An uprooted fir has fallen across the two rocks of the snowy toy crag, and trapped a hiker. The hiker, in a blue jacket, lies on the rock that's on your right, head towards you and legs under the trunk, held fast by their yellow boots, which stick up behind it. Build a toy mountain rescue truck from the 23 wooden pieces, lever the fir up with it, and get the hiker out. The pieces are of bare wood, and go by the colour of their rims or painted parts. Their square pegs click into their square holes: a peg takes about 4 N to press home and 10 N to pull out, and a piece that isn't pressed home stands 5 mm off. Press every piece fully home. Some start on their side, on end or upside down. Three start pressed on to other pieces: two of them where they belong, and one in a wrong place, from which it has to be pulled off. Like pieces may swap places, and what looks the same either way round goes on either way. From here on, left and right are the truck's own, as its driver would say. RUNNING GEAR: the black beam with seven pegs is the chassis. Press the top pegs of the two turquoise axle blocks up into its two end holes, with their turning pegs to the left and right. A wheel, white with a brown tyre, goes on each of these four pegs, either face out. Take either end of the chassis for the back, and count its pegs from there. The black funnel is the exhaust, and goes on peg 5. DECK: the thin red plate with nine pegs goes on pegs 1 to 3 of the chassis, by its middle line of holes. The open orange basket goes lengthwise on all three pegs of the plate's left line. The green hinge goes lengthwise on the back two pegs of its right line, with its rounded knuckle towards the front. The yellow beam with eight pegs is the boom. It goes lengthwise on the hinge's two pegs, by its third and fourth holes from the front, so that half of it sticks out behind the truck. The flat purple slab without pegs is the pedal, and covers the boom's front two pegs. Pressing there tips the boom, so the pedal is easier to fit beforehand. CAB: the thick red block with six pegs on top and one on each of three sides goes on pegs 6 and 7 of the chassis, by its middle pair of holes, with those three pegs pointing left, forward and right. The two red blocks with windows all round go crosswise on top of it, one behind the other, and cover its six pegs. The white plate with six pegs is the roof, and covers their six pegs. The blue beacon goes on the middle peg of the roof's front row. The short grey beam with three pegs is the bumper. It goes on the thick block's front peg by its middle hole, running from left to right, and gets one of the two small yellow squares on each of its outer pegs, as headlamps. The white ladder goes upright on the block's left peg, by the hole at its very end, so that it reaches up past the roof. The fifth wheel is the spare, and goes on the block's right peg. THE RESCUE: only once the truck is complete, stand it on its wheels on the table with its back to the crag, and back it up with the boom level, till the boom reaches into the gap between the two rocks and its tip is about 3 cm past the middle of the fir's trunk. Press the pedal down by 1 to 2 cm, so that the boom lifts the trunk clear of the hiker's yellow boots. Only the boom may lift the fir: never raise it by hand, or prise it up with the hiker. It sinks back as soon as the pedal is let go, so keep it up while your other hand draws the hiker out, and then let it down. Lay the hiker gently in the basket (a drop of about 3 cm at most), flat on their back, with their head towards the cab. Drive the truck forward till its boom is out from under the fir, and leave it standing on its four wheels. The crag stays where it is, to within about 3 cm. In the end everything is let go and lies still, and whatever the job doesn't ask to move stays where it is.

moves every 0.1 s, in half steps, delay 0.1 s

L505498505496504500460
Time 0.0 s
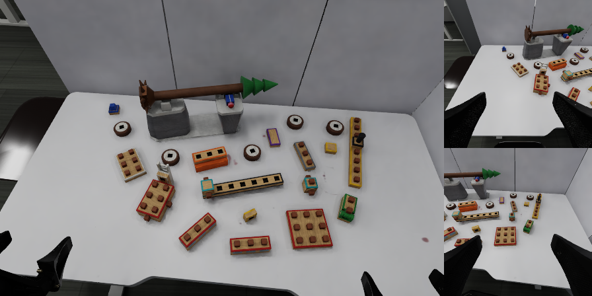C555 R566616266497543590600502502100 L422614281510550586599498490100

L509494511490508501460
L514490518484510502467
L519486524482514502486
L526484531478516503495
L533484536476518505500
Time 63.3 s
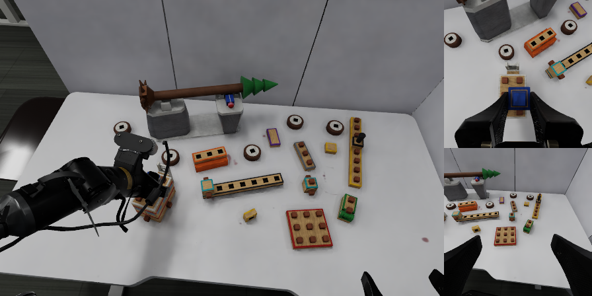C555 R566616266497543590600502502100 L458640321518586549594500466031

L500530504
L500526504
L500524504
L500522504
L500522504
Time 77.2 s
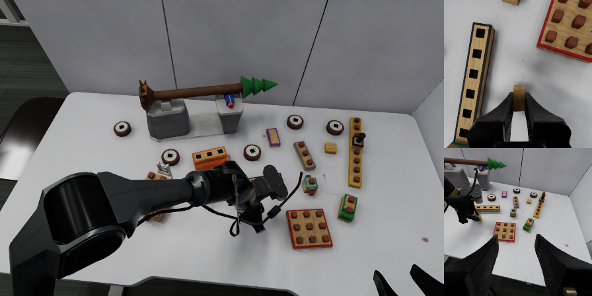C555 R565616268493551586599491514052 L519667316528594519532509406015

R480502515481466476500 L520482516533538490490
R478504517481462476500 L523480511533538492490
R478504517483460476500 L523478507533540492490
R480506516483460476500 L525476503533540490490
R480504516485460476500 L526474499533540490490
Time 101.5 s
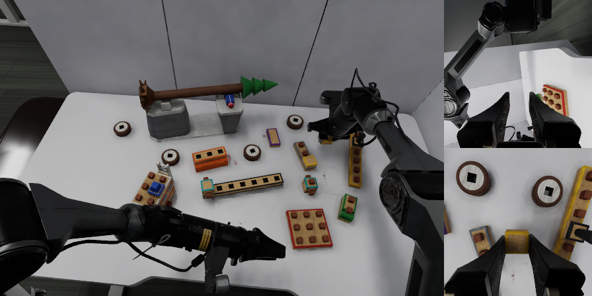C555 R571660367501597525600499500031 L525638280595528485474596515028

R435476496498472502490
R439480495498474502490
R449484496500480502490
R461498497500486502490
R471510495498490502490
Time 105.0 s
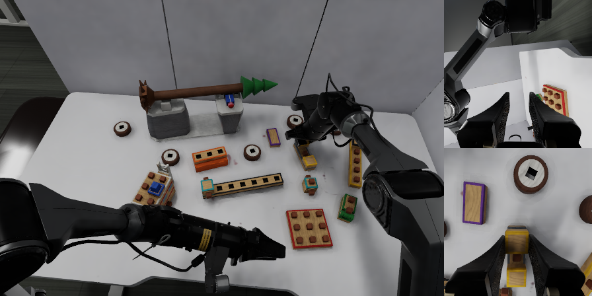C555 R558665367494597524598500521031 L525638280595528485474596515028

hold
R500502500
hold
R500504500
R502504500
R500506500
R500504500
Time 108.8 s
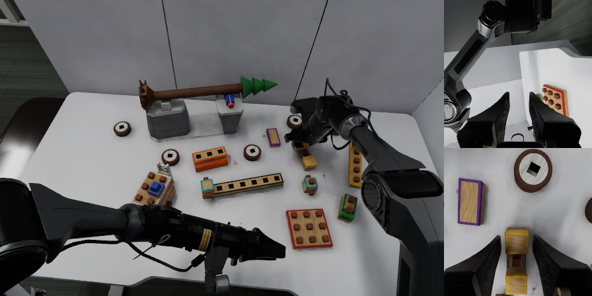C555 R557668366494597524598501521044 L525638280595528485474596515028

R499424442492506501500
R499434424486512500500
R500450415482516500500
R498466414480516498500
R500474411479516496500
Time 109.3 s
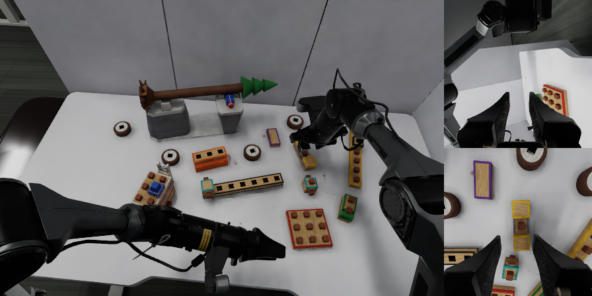C555 R558656354494598516599503516044 L525638280595528485474596515028

R502478415481516496500
R505480425485514494500
R507484441489512495500
R507498457491508495506
R508508469493504495506
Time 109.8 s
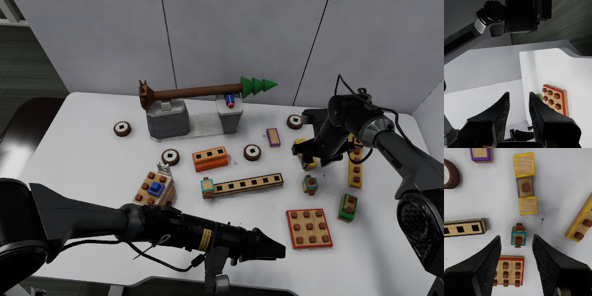C555 R557653340496600505600503506046 L525638280595528485474596515028

R507514475493502495500
R506512481496502496500
R505508487
R505508491500502496500
R505506491
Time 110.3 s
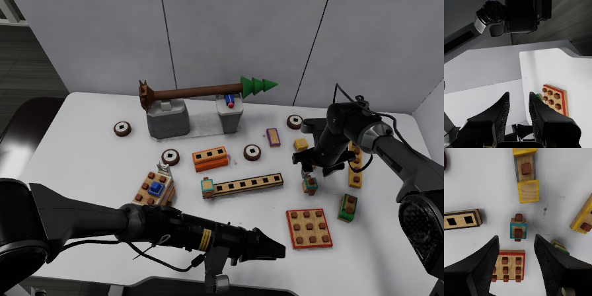C555 R557657335497600499600503505050 L525638280595528485474596515028

R505506491500502496500
R505506493
R506500497
R504498500
R504496502
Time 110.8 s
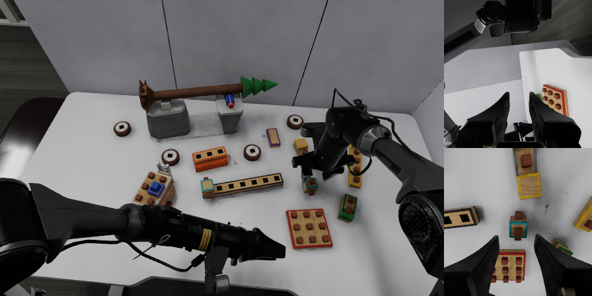C555 R558659333498600498600502504050 L525638280595528485474596515028

R504496502
R504496500
R502496500
R500496500
hold
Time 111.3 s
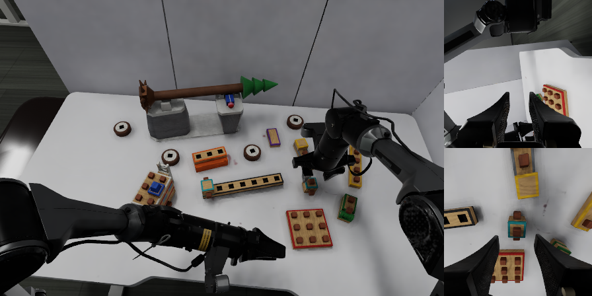C555 R558659333499600499600501504050 L525638280595528485474596515028

hold
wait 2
R500514500500502500495
R502526502500502500495
R502532502
R502530502
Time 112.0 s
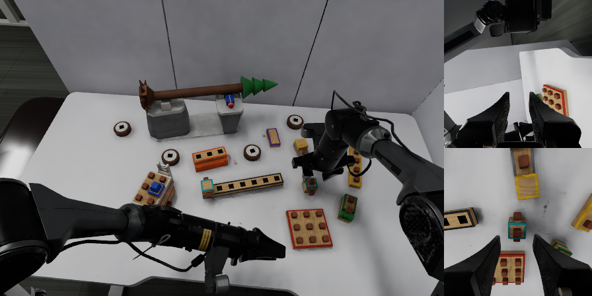C555 R558659334499600500600501503046 L525638280595528485474596515028

R502532500
R502532498
R504532498
R504528498
R504526498
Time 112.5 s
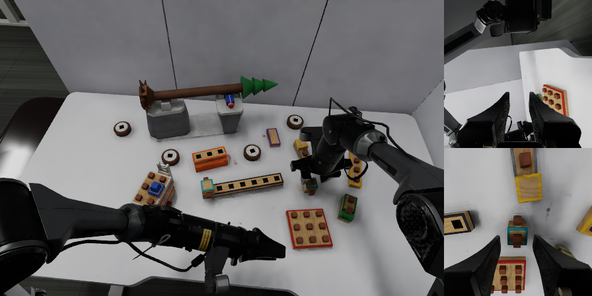C555 R558663334499600501600501503046 L525638280595528485474596515028

R502524498496502498500
R502522498
R502518498
R504516498
R504514498
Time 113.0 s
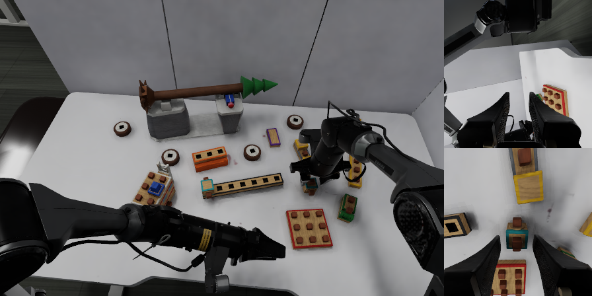C555 R558665334499600500600501503046 L525638280595528485474596515028

R502512498496500500460
R502512498496500500460
R502512498496500500471
R502514496496500500488
R502514496496502500488
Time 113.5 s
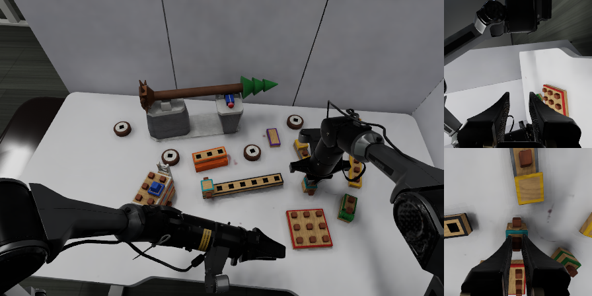C555 R558665334499600501600500503013 L525638280595528485474596515028

R502512498496502500488
R502512498
R502510498
R502510498
R502512496
R502512496
R502512498
R502510498
R502510496
R502510498
R502510498
R502510498
R502510498
R502510498
R502502498
R500496500500500500490
R500496500500500500533
R500498500500500500533
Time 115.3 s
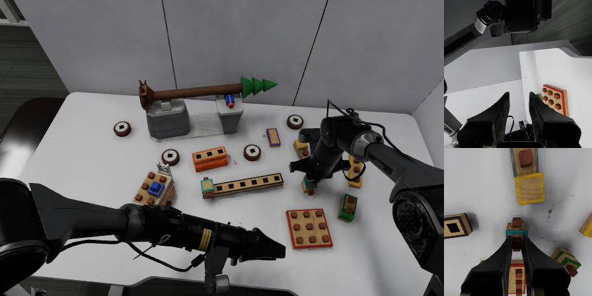C555 R558665334500600500600500503017 L525638280595528485474596515028

R500498500500500500524
R500500500500500500505
R500500500500500500500
hold
R500494502
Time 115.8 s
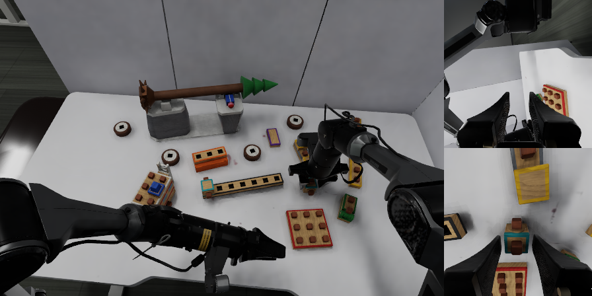C555 R558669333500600496600500503044 L525638280595528485474596515028

R500486504
R499482506
R499484506
R497478508508500501500
R495474511510498501500
R495476509510498501500
R495478509508498501500
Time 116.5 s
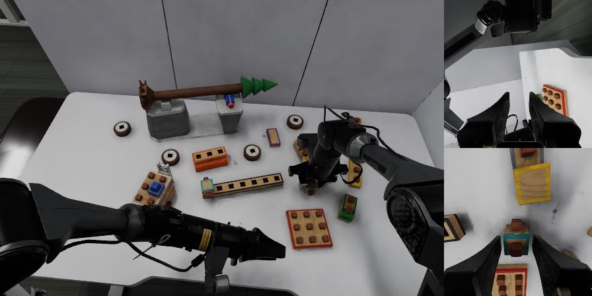C555 R558669333500600498600500503044 L525638280595528485474596515028

R497482506506498501500
R496484504
R496484504
R496484504
R496486504
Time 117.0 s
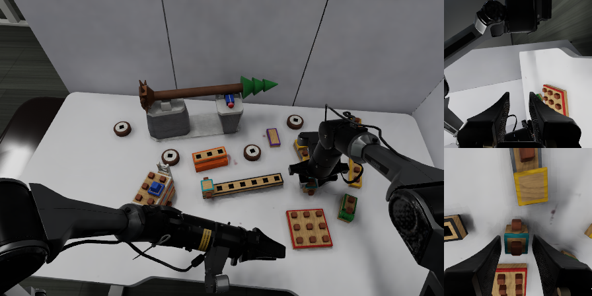C555 R558667334500600499600500503044 L525638280595528485474596515028

R496492502
R498496500
hold
hold
hold
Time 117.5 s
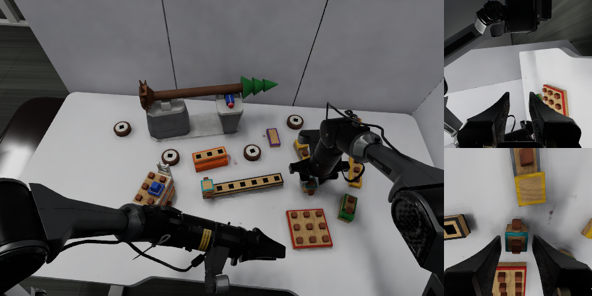C555 R558667334499600500600501503044 L525638280595528485474596515028

hold
R500506498
R500512496498502498500
R500512496
R500510496
R500510496
R500510498
R500508498498502498460
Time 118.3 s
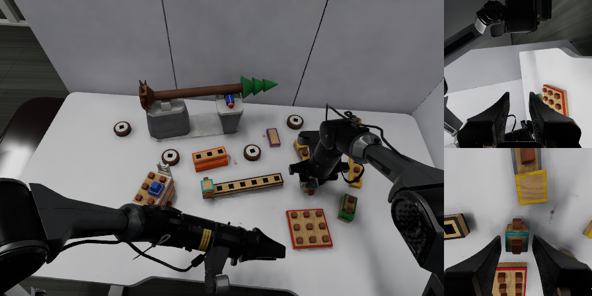C555 R558667334499600500600501504044 L525638280595528485474596515028

R500508498498502498460
R500508498498500498470
R500506498498500500471
R500506498498500500471
R500506500
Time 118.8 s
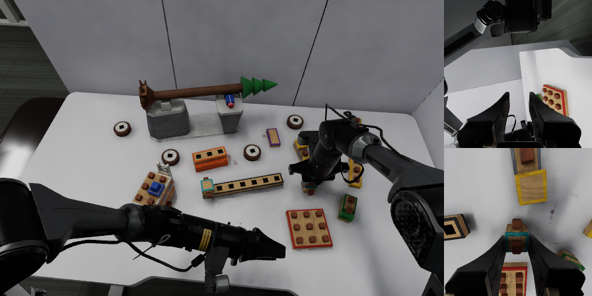C555 R558667334500600500600500503031 L525638280595528485474596515028

R500506498
R500506498
R500504500
R500504500
R500504500
R500504500
R500504500
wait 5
R500504500500500500514
R500504502500502500508
R502504502500502500505
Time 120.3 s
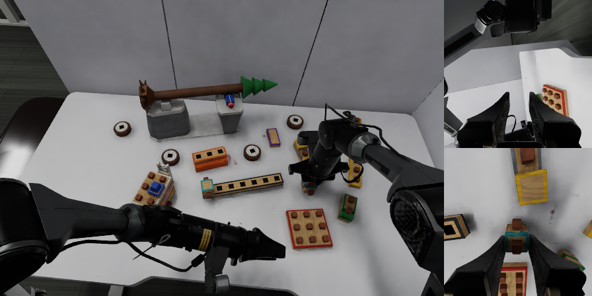C555 R558669333500600498600500503040 L525638280595528485474596515028

R500492504
R501482506
R501484506
R500484504504500502462
R500488504502500502462
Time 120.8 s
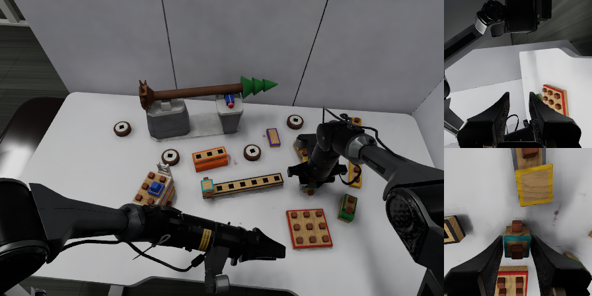C555 R558669334500600498600500503031 L525638280595528485474596515028

R500492502502500500470
R500496500500500500470
R500498500500500500470
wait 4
R498478500 L496494521500492502540
R496456500 L495486541502484504540
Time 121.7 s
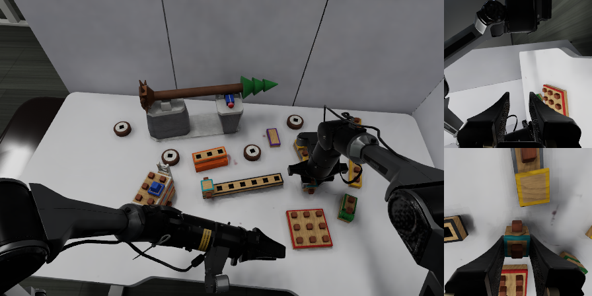C555 R558668334500600499600500503031 L525637280595528485474596515036

R482444502503506506490 L487478564502474504527
R470444504504512514490 L481474581505466505508
R466460504502514516490 L482476573502470504500
R458470505500516520490 L478474573502470504500
R451474508501520524490 L475470576502468504500
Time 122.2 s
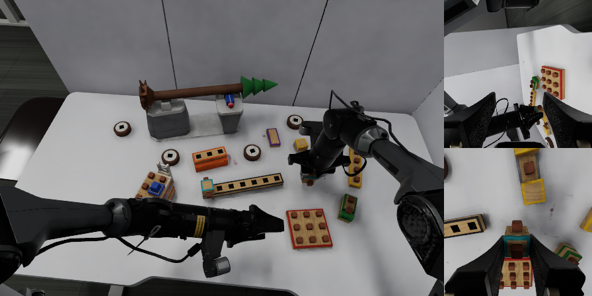C555 R554659335494600502600506497031 L522634291595531501469594513070

R449476508503520524490 L473468578502466504500
R447474510503522526490 L467466578500464502500
R445472513503522526490 L463462579500464502500
R449472512503520526490 L462464573500466502500
R447470514503520526490 L458464571498466502500
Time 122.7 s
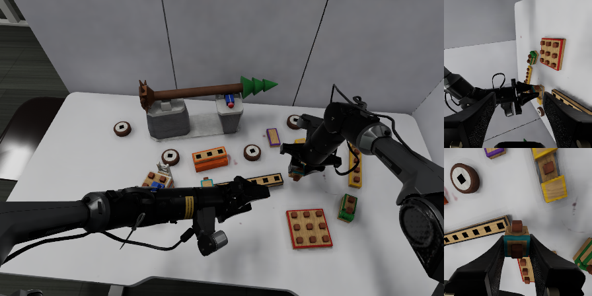C555 R544654337477597505595524481031 L515627307591534525464593506070

R446468519503522528490 L452462572498464500500
R450468518503522526490 L453462566498466500500
R450464520503522528490 L449464564496464498500
R448462520502522530490 L445464565494464499500
R452464520503520526490 L449468560496466498500
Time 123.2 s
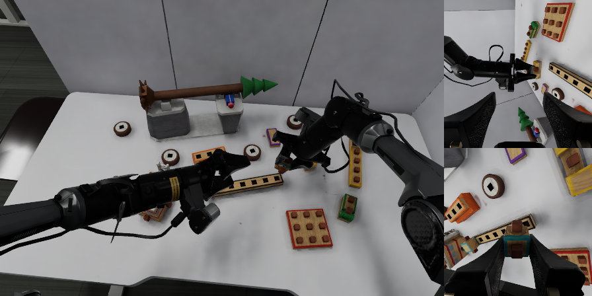C555 R535648339461592510586540467031 L504621320582535545462593496070

R452460520501522528490 L445468559494466499500
R450456520502522530490 L441470559492464499500
R456460519501520526490 L446472553494468499500
R454454522501520528490 L442474551492466497500
R452448522500522532490 L436474552489464495500
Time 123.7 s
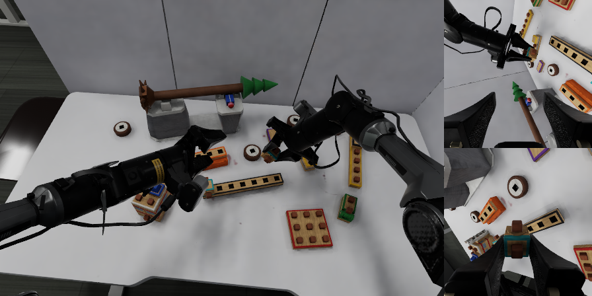C555 R527642342449584515573552456031 L494617329571538559464592485070

R460456519499520526490 L447478545489468495500
R460450519499520528490 L443480545489466495500
R456444521498522532490 L435482548487464495500
R464452518499518526490 L446484539490470497500
R466452518499518526490 L442486537487468495500
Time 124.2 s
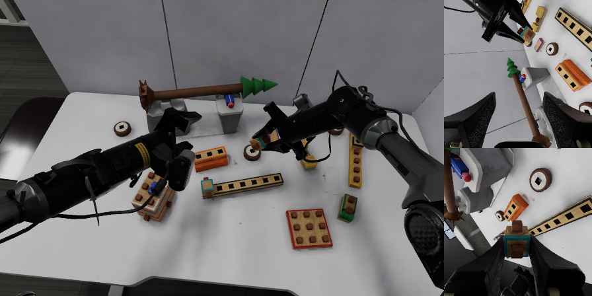C555 R520633345436574522555564446031 L482614338557541571471591470070

R468448518497518529490 L436486540483464494500
R476460515499512522490 L427490543481458490500
R485474510499506512490 L423492543479456490500
R493488507503504506490 L426498539477458489500
R495494505 L428500537475458489500
